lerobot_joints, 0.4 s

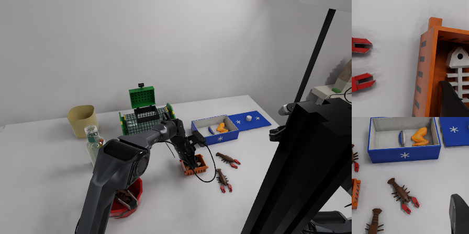R joints -13 39 -37 19 41 -21, 237 -292 242, 79 2 -61, 2 -100 0, 17. L joints -39 131 -101 -22 54 51, 344 -64 17, -4 -36 -93, -98 -16 11, 20. Camera -143 116 650, 78 -18 -60, -22 -98 0
{"right_j1.pos": -13.3, "right_j2.pos": 39.1, "right_j3.pos": -37.3, "right_j4.pos": 19.5, "right_j5.pos": 41.4, "right_j6.pos": -20.6, "right_grip.pos": 17, "left_j1.pos": -39.2, "left_j2.pos": 130.6, "left_j3.pos": -101.0, "left_j4.pos": -21.8, "left_j5.pos": 54.5, "left_j6.pos": 51.3, "left_grip.pos": 20}

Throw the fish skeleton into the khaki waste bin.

{"right_j1.pos": -13.3, "right_j2.pos": 39.1, "right_j3.pos": -37.3, "right_j4.pos": 19.5, "right_j5.pos": 41.4, "right_j6.pos": -20.6, "right_grip.pos": 17, "left_j1.pos": -39.1, "left_j2.pos": 128.3, "left_j3.pos": -103.4, "left_j4.pos": -20.7, "left_j5.pos": 58.7, "left_j6.pos": 49.3, "left_grip.pos": 14}
